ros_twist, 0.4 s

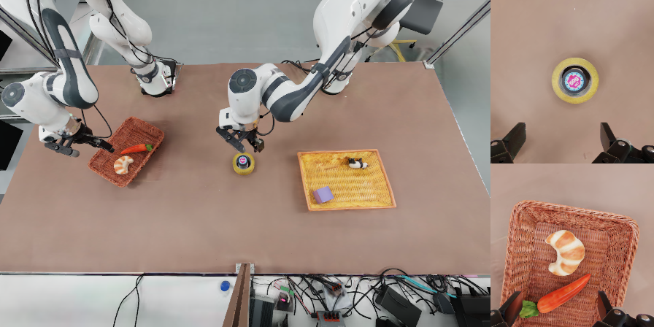R 479 -618 176, 2 1 -100, -32 -95 -2, 84. L 484 26 222, 3 3 -100, -69 -73 -4, 82. Camera 827 27 938, -34 -2 -94, 0 100 -2

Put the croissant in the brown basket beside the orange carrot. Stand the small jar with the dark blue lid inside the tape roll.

right_twist: {linear: {x: -0.001, y: -0.001, z: 0.000}, angular: {x: 0.00, y: 0.00, z: 0.00}}
right_gripper: {position: 0.085}
left_twist: {linear: {x: 0.002, y: -0.001, z: 0.000}, angular: {x: 0.00, y: -0.01, z: 0.01}}
left_gripper: {position: 0.082}
